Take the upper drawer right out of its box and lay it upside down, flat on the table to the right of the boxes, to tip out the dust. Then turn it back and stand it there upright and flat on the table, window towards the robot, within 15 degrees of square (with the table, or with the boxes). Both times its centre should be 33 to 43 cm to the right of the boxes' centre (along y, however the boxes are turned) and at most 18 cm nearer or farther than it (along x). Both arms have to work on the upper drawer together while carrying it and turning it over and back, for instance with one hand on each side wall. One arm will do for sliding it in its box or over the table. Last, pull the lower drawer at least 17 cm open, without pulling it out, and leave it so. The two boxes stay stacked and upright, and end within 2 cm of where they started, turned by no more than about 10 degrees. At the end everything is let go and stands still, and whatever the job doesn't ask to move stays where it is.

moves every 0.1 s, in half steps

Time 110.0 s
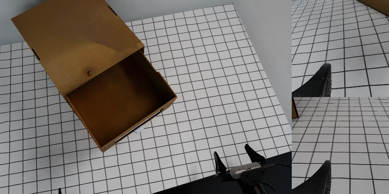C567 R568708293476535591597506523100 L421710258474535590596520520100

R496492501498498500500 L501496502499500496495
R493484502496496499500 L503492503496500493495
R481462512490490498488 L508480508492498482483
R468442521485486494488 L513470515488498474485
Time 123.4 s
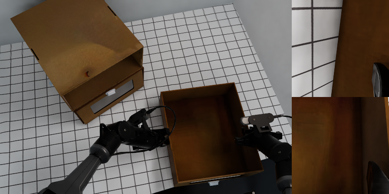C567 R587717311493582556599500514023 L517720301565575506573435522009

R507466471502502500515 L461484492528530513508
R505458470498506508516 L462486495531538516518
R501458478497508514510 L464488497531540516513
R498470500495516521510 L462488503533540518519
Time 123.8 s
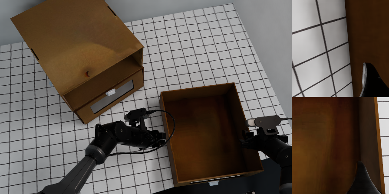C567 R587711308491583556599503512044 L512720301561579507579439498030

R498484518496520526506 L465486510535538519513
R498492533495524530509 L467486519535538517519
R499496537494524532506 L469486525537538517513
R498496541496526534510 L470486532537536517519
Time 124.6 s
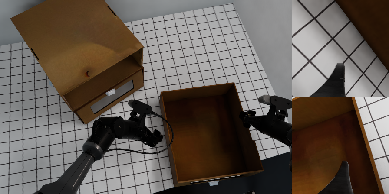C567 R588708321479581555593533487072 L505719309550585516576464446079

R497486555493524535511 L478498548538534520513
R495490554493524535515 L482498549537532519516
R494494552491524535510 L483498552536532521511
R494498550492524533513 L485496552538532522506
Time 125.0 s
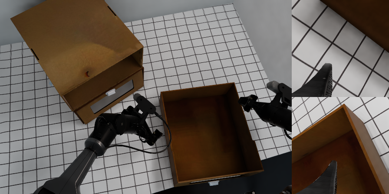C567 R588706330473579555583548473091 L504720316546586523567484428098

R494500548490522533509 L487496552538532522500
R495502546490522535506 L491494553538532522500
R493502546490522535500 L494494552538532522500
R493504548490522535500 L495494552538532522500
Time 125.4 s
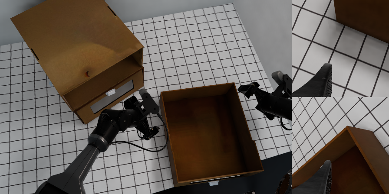C567 R588707338466577554570559460099 L503721325542585532553506416098

R494504548490522533500 L498492551538532522500
R494508548490522533500 L502492552536532523500
R493510548490522535500 L502492552536532523500
R491514547488522534500 L506490551537532524500
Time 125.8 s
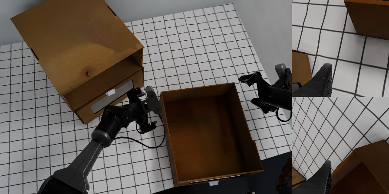C567 R588709347460574554554566449099 L503722333539582541536527411098

R491516545486522534500 L509490549537534524500
R490522543486520534500 L513490548537532524500
R490526541484518533500 L515488549537532524500
R489518526490512524500 L510488533527522515500
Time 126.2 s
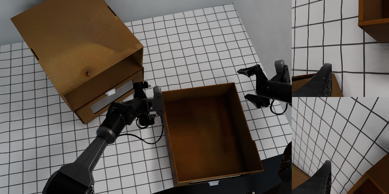C567 R587713354454572552538569438099 L505722340538578549515547413098

R490518522491510520500 L509488529523518514500
R489518520491510518500 L510486527523516514500
R489520520489510520500 L512486528523516514500
R490516516492508517500 L511486523518514511500
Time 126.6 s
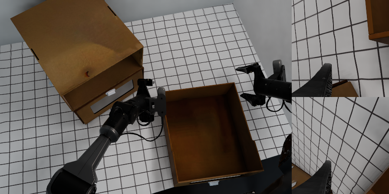C567 R586717357451571551529568432099 L507722344537575554504557418098

R491512512492506515500 L508486518517512508500
R491510510495506513500 L506486516515510508500
R491510510495506513500 L507486514513508507500
R491510510495506513500 L509486514513508507500
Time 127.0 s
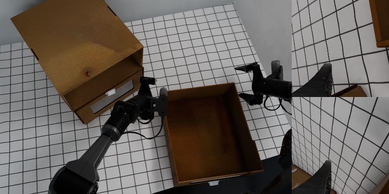C567 R586720359449570550523567429099 L508722346538573556498562421098

R491510510493504513500 L509486514513510507500
R492506508495504511500 L507486512511508505500
R493502504498502508500 L504488509509504504500
R494498501 L502486507506502501500
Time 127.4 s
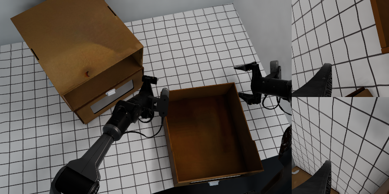C567 R585721360447570549520566427099 L509722348538572558493565424098

R494496501 L501486504
R494496501 L501486502
R496496501 L500486502
R496496501 L500486502
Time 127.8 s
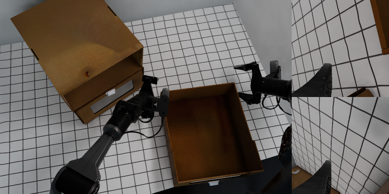C567 R585721360447570549520566427099 L509722348538572558492565425098

R496498499 L501488502
R496498499 L501486502
L500486502
L500486502
L500486502
L501486502
L501486502
L500488502
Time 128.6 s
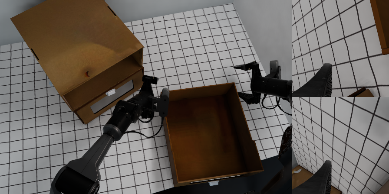C567 R585721361446569549519566427099 L509722348538572558492565425098

L500488502
L501488502
L500488502
L500488502
L500488502
L500488502
L500488502
L500488502
L500488502
L500490502
L500490502
R496500499 L505490503
R492500498 L510490502
R482500498 L520490503
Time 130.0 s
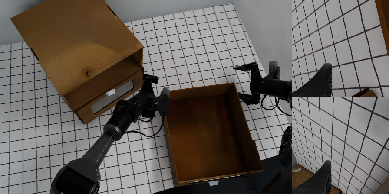C567 R584722360446569548518566427099 L510721349538571559493566426098

R476498498 L529496501
R470494497500498500500 L536500496
R466490496500496502500 L536506488496502499500
R465490493499494504500 L537506482497504497500
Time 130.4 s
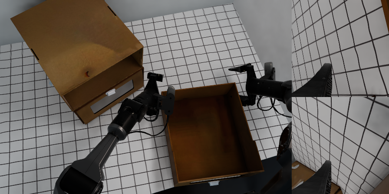C567 R580722359445569547519565427100 L513719350538570561492568427099

R455490489496492507500 L546502478497504495500
R452490486496490509500 L551502475498506493500
R446488485495488511500 L554500474498506493500
R445480489497488512500 L550490479498504491500
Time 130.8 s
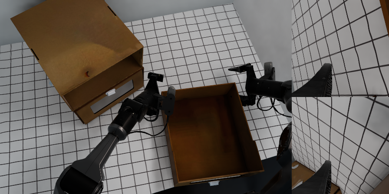C567 R580722359445569547520566427100 L513719350538570561491568427099

R444470493497490512500 L548482481498504491500
R440442500501490513500 L546454489502506492500
R439416506505490512500 L543426494508506492500
R437380503509490513500 L541388493515504489500
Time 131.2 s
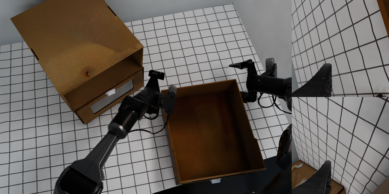C567 R580715361446568550521568430100 L514714350538570561488569429099

R437360495511490515500 L537360491519504488500
R440350483509492514500 L537338482524502487500
R446350475508494516500 L541330477526502486500
R451352474506496516500 L542332473529500484500
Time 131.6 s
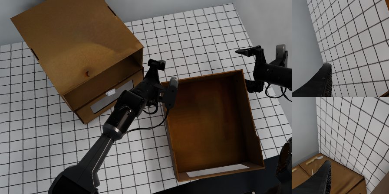C567 R578693362447562558520576437100 L512693351537562569486577438099

R452356478505498514500 L546336472530500487500
R449358492505498514500 L544342480534498486500
R446360501505498514500 L541348485536498486500
R438362516509494513500 L536354496539498485500
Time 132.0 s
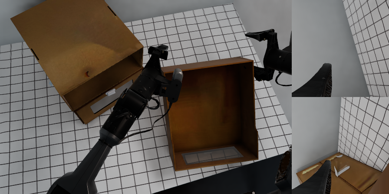C567 R579672364449557565516580443100 L512670352534548581486588454099

R430362526516490512500 L532358506543500486500
R423376537522482512500 L530372513545506484500
R420392540526478511500 L531388518547510485500
R418410540529472509500 L531408524548512487500
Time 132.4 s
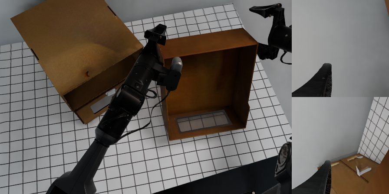C567 R575653373448547571520588457100 L509652357533527590487596476099

R415418537533470508500 L531422524549514491500
R414428531538468505500 L537434519548514495500
R414434524541466502500 L539442516545516501500
R415440518543466500500 L550454508542516506500
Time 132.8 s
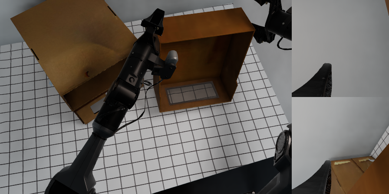C567 R571647381441535573527594478100 L507643364535507593481598500099

R417444513543468500500 L553464503540514512500
R419450501542468498500 L561476494537512519500
R419454493542470498500 L566484489533510525500
R422460483538470497500 L572494483528508529500
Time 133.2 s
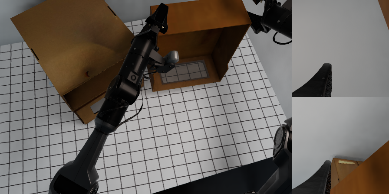C567 R568644385436523573535594501100 L507640368534495594464592518099

R425466478536472496500 L580498476523508530500
R429474468532474495500 L586506467521510532500
R431476461530476495500 L590512460516510535500
R432472449528476494500 L591518454514510536500
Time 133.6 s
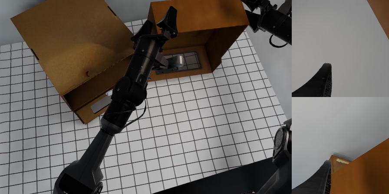C567 R567646385434517573541590517100 L510640367533493594443578526099

R434466443528476496500 L590526452508510533500
R436462443523476497500 L586522453506512524500
R437462446518478500500 L584516450504514515500
R437462448514478501500 L582510452502516509500
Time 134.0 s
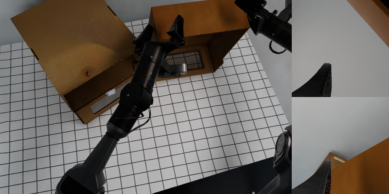C567 R567647382433513573546585526100 L513644365530496595429566525099

R437464448512478503500 L580508451502518507500
R436464449512478503500 L580508451502518507500
R434464451509478504500 L579506453501518504500
R436464451509476504500 L577506453501518504500
